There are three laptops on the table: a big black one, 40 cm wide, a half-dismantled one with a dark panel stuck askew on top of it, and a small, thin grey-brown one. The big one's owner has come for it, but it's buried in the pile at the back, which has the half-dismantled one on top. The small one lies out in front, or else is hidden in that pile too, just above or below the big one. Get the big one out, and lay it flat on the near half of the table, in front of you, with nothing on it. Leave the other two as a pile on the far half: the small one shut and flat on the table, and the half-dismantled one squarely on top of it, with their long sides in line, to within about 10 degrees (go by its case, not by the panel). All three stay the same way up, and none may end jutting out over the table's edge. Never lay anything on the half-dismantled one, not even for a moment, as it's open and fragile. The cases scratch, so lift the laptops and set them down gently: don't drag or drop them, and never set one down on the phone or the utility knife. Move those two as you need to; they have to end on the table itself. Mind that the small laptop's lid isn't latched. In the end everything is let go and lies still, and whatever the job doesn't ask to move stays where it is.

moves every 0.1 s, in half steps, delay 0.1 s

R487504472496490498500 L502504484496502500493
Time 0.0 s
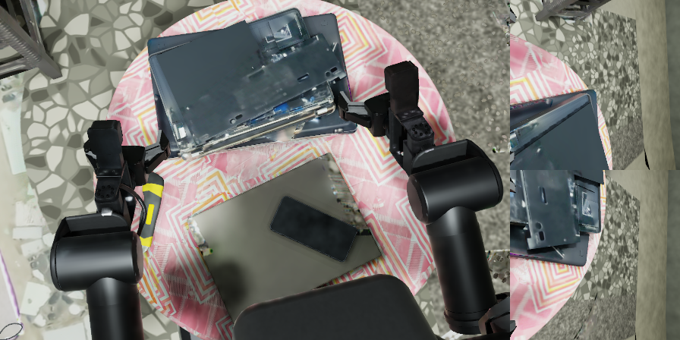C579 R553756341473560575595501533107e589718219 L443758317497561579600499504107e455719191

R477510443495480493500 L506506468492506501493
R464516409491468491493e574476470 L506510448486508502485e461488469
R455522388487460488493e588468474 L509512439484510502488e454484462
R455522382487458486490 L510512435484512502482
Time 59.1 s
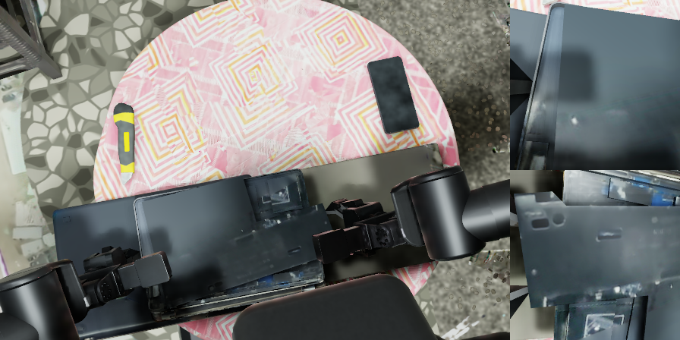C579 R537770273463592509475481595058e624672277 L441771257517594531531525408000e390657201

R361470470498496516500 L464480496506506487500
R361470470498496516500 L464480498506506487500
R360470473500496516500 L462480502506508487500
R360470472500498516500 L461482504506508487500
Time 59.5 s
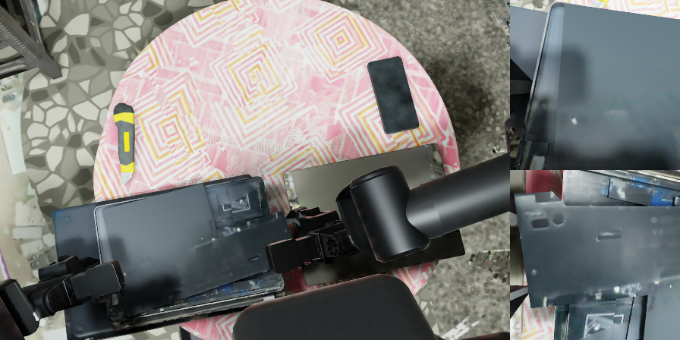C579 R518770269463592509475481595058e608683282 L423771253517594530532524408000e392654186

R375470471498498514500 L475484505508508487500
R388470473498498514500 L489484505508508487500
R410478477498498514500 L511490507506508487500
R422484479498498516500 L525496511506508487500
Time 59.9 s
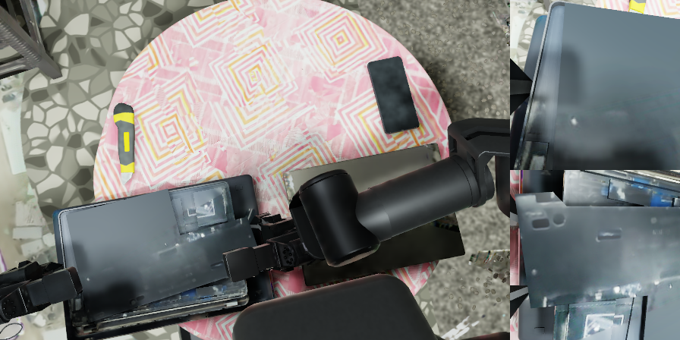C579 R503770266463592510475480595058e593691283 L407771251516594531532525409000e393652181

R442488483498498514500 L545500515506510485500
R452488484496498514500 L554502516504508484500
R457486485496498514500 L561498515504508486500
R457480485498498514500 L561492515506508487500
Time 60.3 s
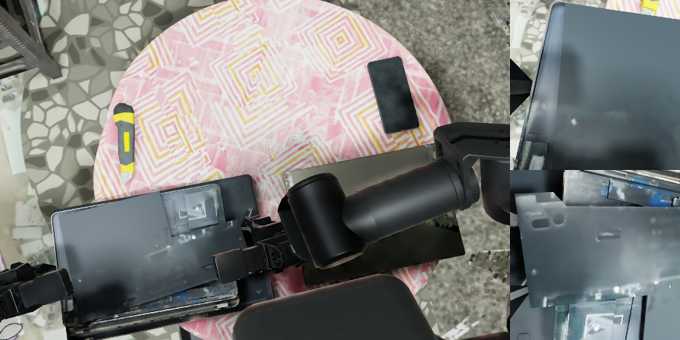C579 R499773265462592510475480595058e589693282 L404774250516593531532525409000e393653183

R455474485498498514500 L559490515504508486500
R455472487498498514500 L558488517504508486500
R455472487498496514500 L558486517504508484500
R455472489498496514500 L558486517506508485500
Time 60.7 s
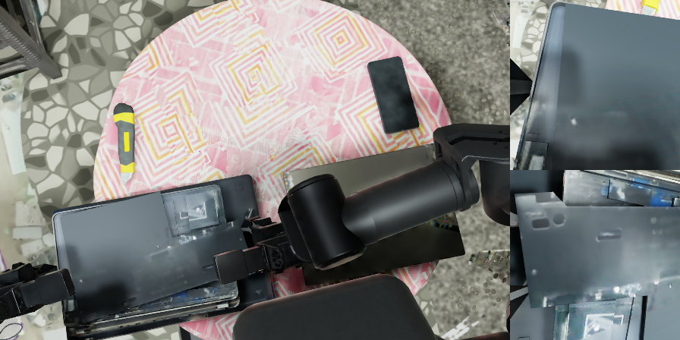C579 R500774265462592510475480595058e589694282 L404775250516594531532525409000e393653183

R455472487498498514500 L558486517506508487500
R455470487498498514500 L560484517506510487500
R455470487498498514500 L560484517504510486500
R457470487498498514500 L560484517504508486500
